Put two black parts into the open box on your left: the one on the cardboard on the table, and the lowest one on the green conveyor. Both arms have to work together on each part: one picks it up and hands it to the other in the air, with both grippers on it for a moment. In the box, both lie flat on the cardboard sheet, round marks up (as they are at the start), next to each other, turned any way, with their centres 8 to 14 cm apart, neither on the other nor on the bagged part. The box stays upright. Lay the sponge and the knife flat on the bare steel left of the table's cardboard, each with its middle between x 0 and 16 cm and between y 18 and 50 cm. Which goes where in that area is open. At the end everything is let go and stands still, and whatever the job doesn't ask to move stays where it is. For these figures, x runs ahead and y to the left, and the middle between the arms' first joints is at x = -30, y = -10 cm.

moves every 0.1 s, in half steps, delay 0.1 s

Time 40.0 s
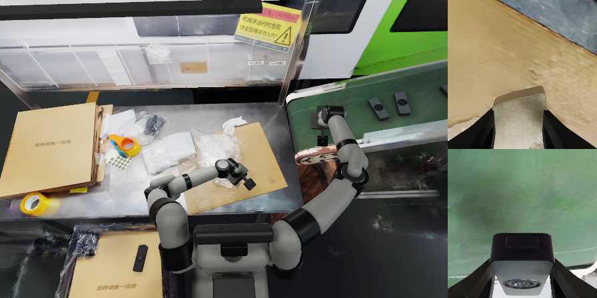C559 R606740425531584545405527517043e586671325 L509800380507600493427500431036e433721334

R469500488502490501490 L439482497
R467500487501492503490 L440484500502496501500
R467500487501492503490 L441484501
R466498489503490502490 L443488502501496498500e458488473
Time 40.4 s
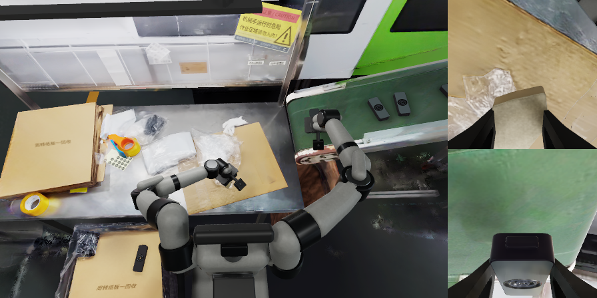C559 R599742421527585546404525510043e588669321 L497797378505600492430498429036e424717330

R467500487502490501490 L441490501e459490472
R467502487502492501490 L440500495500496500500
R466500489502492501490 L439510487
R465500488501492503490 L444510490499496497500
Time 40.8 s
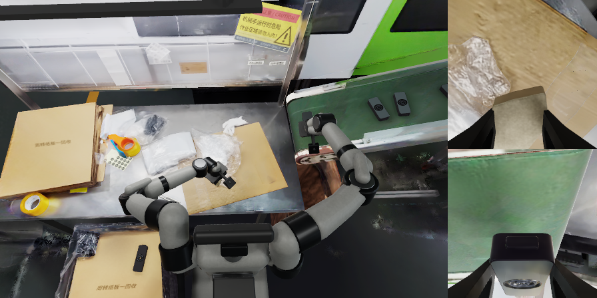C559 R592743418523585547403525503043e590668319 L484796379504600494432498427036e416713326

R466500489501492503490 L445508491
R463502487501490503490 L438510491499496497500
R460506484501488503490 L432512492
R455506484501488503490 L430512493499496497500e469492464
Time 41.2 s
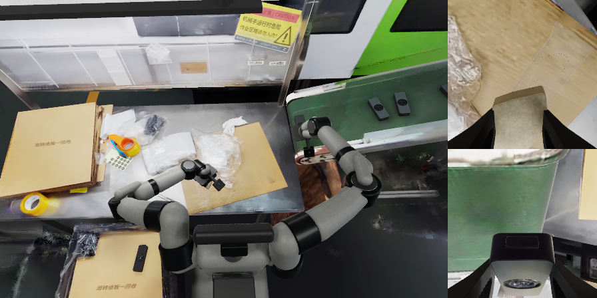C559 R584745414518586548403523495043e590667317 L472797377505600494433499426036e410710320

R470502491502492501490 L451510493e478500472
R470500491502492501490 L451512490500496500500
R465502488501490503490 L446514487499498497500
R457508485501488503490 L432514489499496497500
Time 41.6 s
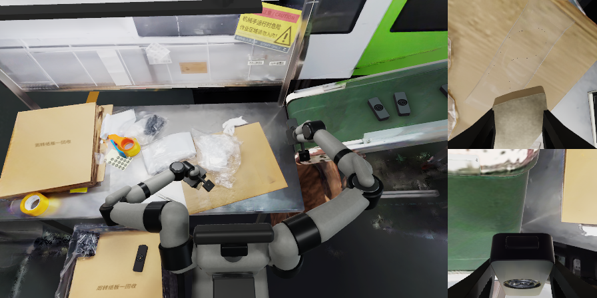C559 R576747411514587548403522488043e591667315 L461799376506600494435499424036e406708315

R470504491502492504490 L446510494
R474502492502492501490 L451510497
R472502491502492501490 L452510496499496497500
R459508486501488503490 L437514493501494498500e484498474
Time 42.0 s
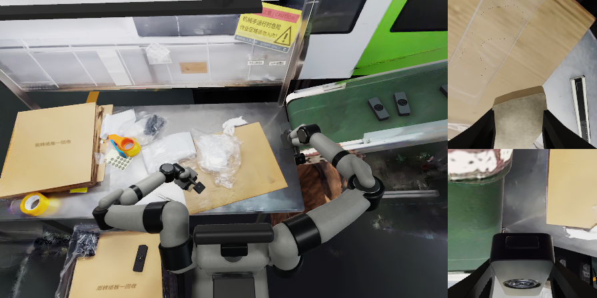C559 R570749408510587548404521482043e591667315 L451800375507600494436499423036e403705311

R456508486501488503490 L421518491500494500500e482496470
R454508485501488503490 L423520485498496499500
R469504493501492503490 L449516489
R471504492501492503490 L454512493499496497500
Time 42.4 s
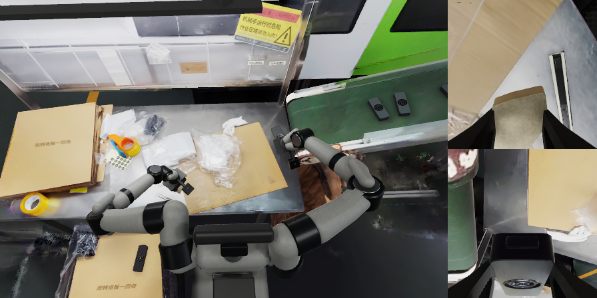C559 R563751404506588548405520475043e591667315 L437802373506600494438499421036e400703308

R467506492501490503490 L451508497502494497500
R459510486501488503490 L439510494
R459510489501488503490 L435514489500494500500
R454512485499488504490 L434514491
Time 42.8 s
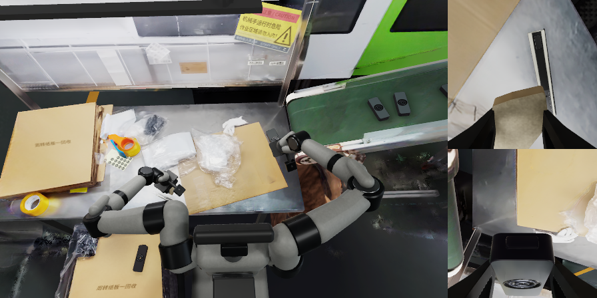C559 R558753402503588548407519470043e591667315 L427804373506600494440499420036e399702306

R450514485499486504490 L430514493498496499500
R445516481499484504490 L424514491498494499500e492510487
R459512489498490503490 L449510494e492510487
R461510490498490503490 L450514487499496497500
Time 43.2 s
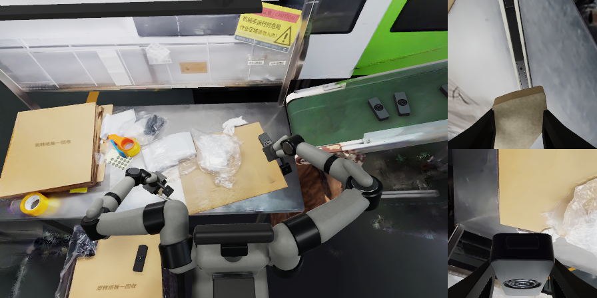C559 R549756398497588547410518461043e591668316 L412804373506600496443500418036e398702304

R456512486499488504490 L442520482499496497500
R446518480499486504490 L425518489500494500500
R459514486498490503490 L450508495
R464510489498490503490 L456508496
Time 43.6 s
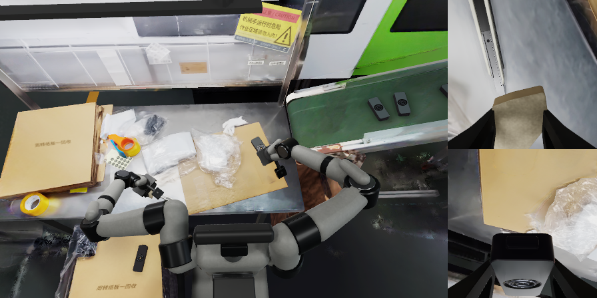C559 R541759395493589545412516455043e590669317 L399807370505600494446498416036e397704303

R464510489501490503490 L460512494501498496500
R455514484498488503490 L442518492501494498500
R454516483498488503490 L445520491
R456512486501488503490 L456532494e508548503
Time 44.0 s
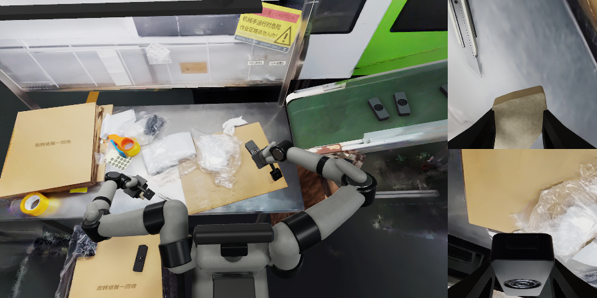C559 R535761392489589544415515449044e589670319 L388809369506600495447499415036e398707304

R457514485499488504490 L469546496e514560507
R455514484498488503490 L487560486
R455514484498488503490 L503564482496498495500
R454512483499486504490 L515546496499500494500
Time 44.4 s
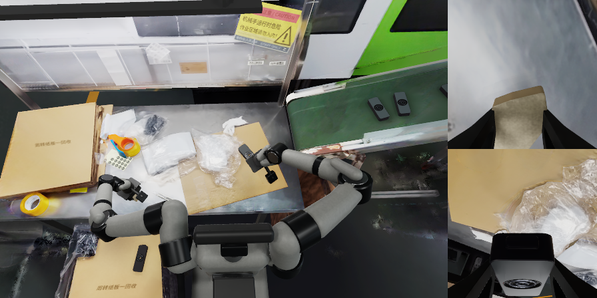C559 R528763389485590542419513443044e588672322 L382818367505600494447498415036e401715306

R455514484498488503490 L510528502
R454514483498488503490 L508514503502500497532
R454514483498488503490 L502506501502498497532
R456514482498488503490 L503504499502498497520
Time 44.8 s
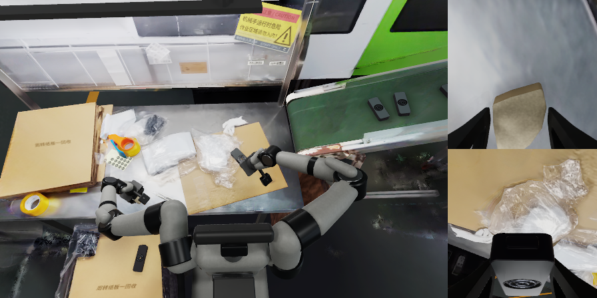C559 R521766386481590540423512437044e586674324 L383821368506600495447499415064e403719308

R456514482499488504490 L504504498
R455514484499488504490 L504478498499498494500
R455514484498488503490 L506454499497498493500
R459512486498490503490 L506434499496500495500
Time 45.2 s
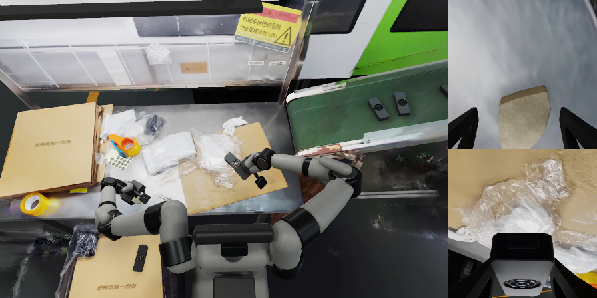C559 R513769383477590537428510432044e584676327 L385819367510599494448500414066e402717307

R464510485499490502490 L507422507498498496500
R472510488499492502490 L509428508499498497500e477452477
R469510488499492502490 L521438505499496497525e480456476
R466512486499490502490 L539446500496496495525
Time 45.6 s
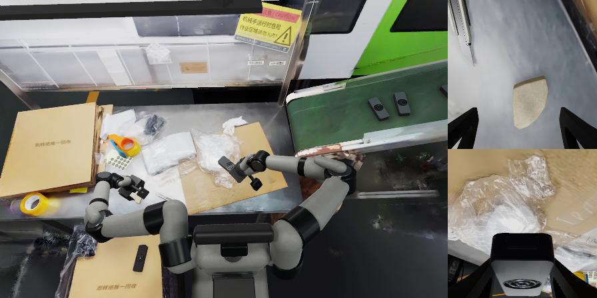C559 R508771380474590535431509428044e582678330 L389803370514599495449503414077e398708304

R472510491501492503490 L534468489493498495513
R471510490499492502490 L532472500496498495500
R466512486498490503490 L541468507497496493500
R457514485498488503490 L548466509496496492500
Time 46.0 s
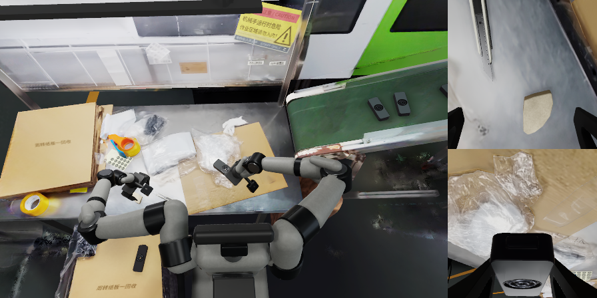C559 R502773378471590533436508424044e580680332 L397798368519598490451501413089e396702302

R461516485498490503490 L549468507496496492500
R460516484499490502490 L547470506497496491500
R461516483498488503490 L548470504495496489500
R461516485498488503490 L547470506494496491500
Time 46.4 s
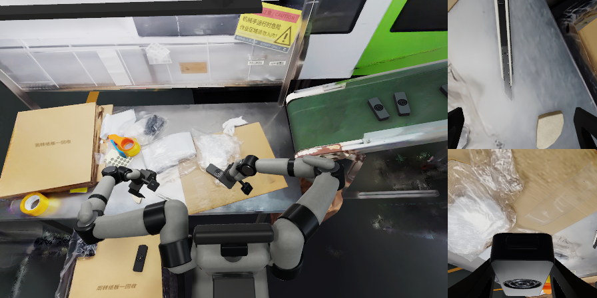C559 R494775374468590530442506419044e577684335 L408793369526596488454501411089e396698301

R463516487499490502490 L551468506496496492500
R459516482497490501490 L551468506497496491500
R459514482497488501490 L548470504495496489500e497496493
R461516485499488502490 L547470503494496491500e497498493
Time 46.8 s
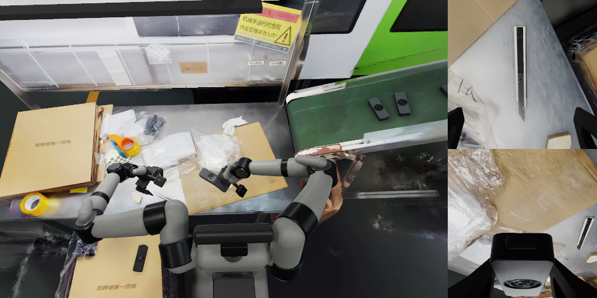C559 R487778371465590527447505415044e573687338 L418787370533593485456501410089e396696301

R464516485498488503490 L549472503494496491500
R462516481496488502490 L549478495492496490500
R461516483496490502490 L552476499494496491500
R459514482498490503490 L551468506497496491500
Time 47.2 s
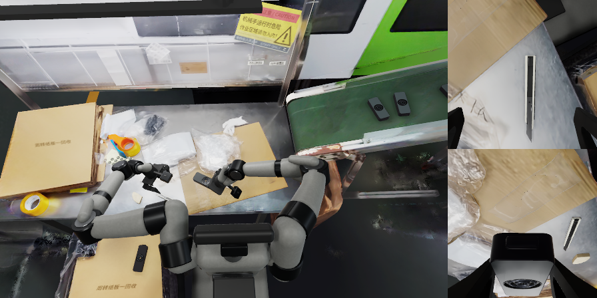C559 R480781368462590523453503412044e568690341 L428782371540590483459500409089e396696301

R459516482498488503490 L553468508495496489500
R476510488499492502490e477502508 L531482504496498495500
R478508490497494501490e477500508 L528484502498498496500
R476506493499494502490 L534482499497498493500
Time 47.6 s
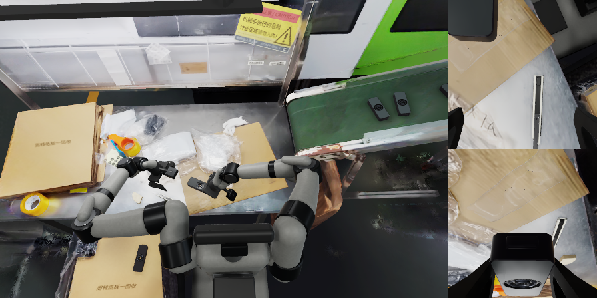C559 R476785365461590520458502409044e564693342 L435778372544588482462500408089e396695301

R470504494499492502490 L538478502498498492500
R480502494499494502490 L519486504
R486504495 L518490503498498496500
R488504496499498502490 L518490503
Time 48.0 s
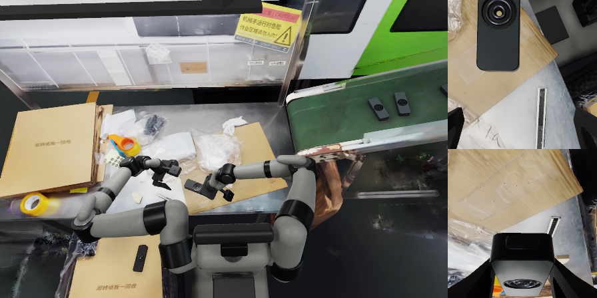C559 R472785364460590518461502408044e561694343 L439776372547586482464500407089e396694301

R485504497499496502490 L522488500498500496500
R488504499 L520488502e498508499
R490502498 L516492501498500496500e498510499
R488502499499496502490 L513494499
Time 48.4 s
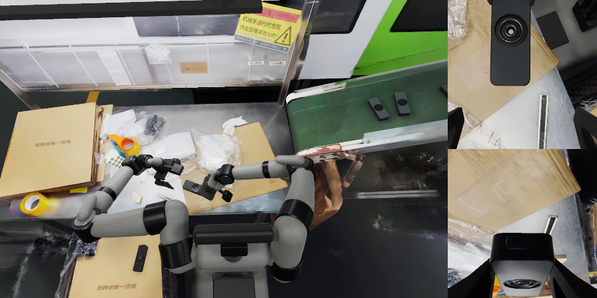C559 R470785363459589518463501407044e560694344 L443772373548586482463501407089e396695301

R488502499 L512500494
R490502498 L513498495497498498500
R492502497 L514496497
R496502499 L508498498
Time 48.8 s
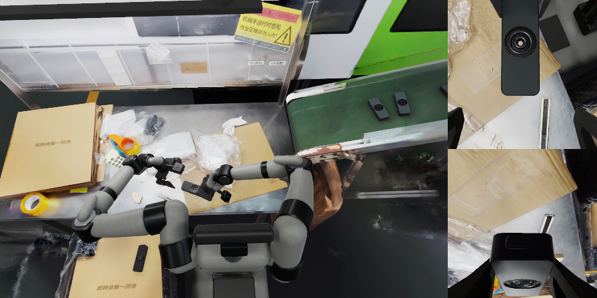C559 R469786362458589517464501407044e559695344 L444773373549585481464500407089e396695301

L506500499
R496500502 L507500497
R498500503 L506500499
L506498499
L503498499
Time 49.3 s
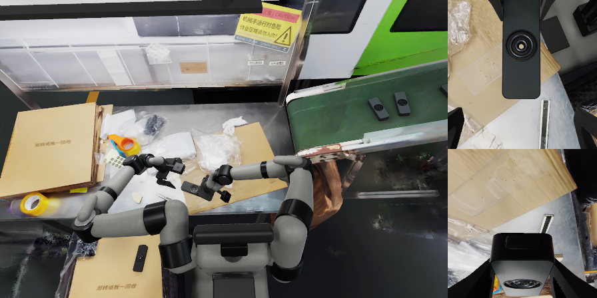C559 R469786363459589517464501407044e559695344 L445773373550585481464500407089e396695301

L501500498
hold
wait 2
L509514497499500497478
L518530491499500497478
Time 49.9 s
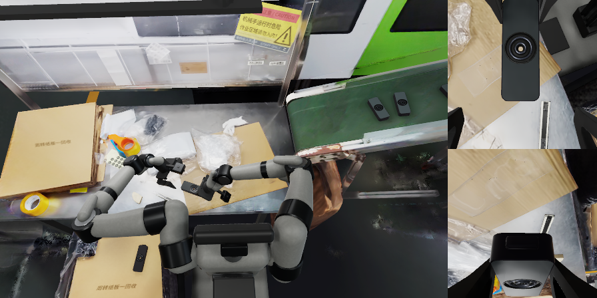C559 R469786363458589517464501407044e559695344 L445773372550584481464500407078e396696302

L529550486500500500489
L536564483
L539558486
L528540491
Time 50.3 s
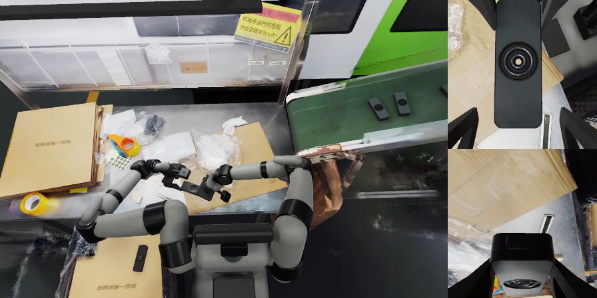C559 R469786363458589517464501407044e559695344 L452783369550584480464499407066e397701302

L517526497
L506512502503500499460
L502506501501500498460
L499504502501500498460
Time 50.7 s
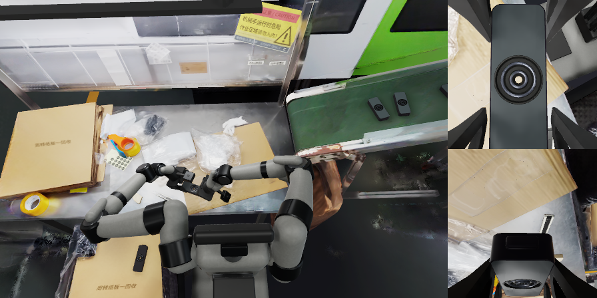C559 R469786363458589517464501407044e559695344 L454786369550584480464499407044e397704303

L499504502502500501460
L497504501502500501460
L496504502500500500460
L496504502
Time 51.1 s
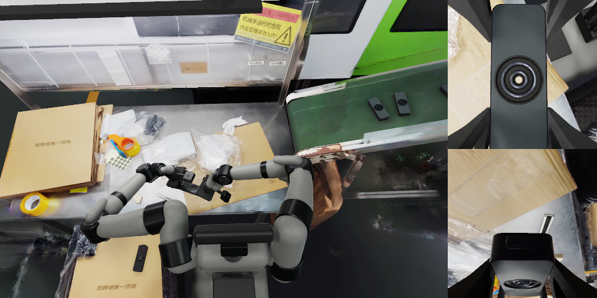C559 R469786363458589517464501407044e559695344 L454786369550584480464499407044e397704303

hold
L497502498
hold
R498500499500498500523
R498500499500498500523
